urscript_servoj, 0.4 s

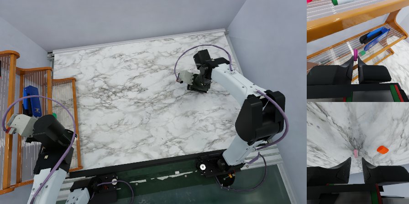R joints 5 116 85 -55 1 -64, 380 -302 42, 5 0 -100, 93 -36 5, 37. L joints 0 63 35 -1 -59 -24, 281 444 190, 44 86 -24, 89 -45 0, 11. Camera 149 -1 766, 27 -4 -96, -16 -99 0
servoj([0.0869, 2.0233, 1.4919, -0.9590, 0.0235, -1.1133]) # right
rq_move(144) # right
servoj([-0.0037, 1.0946, 0.6158, -0.0096, -1.0333, -0.4274]) # left
rq_move(222) # left

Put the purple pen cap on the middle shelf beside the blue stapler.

servoj([0.0808, 2.0212, 1.4760, -0.9328, -0.0139, -1.1113]) # right
rq_move(140) # right
servoj([-0.0037, 1.0946, 0.6159, -0.0058, -1.0333, -0.4307]) # left
rq_move(255) # left
